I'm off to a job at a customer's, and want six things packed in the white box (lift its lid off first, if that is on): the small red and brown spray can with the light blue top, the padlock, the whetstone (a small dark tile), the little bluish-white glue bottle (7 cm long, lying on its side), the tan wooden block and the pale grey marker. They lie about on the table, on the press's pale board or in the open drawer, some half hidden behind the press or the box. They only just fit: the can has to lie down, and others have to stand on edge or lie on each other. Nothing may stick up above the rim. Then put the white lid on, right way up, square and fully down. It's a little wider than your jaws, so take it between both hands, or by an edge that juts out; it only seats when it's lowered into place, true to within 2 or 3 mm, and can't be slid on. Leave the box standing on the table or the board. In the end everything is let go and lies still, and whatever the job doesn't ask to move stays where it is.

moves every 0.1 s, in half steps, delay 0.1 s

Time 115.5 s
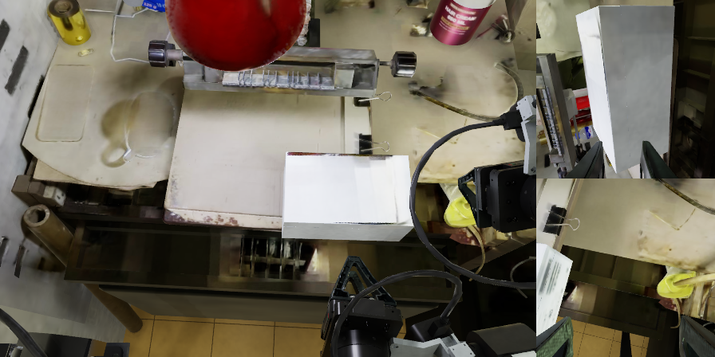C567 R566620302494585552599498515067 L521625274512543589492590457024

done
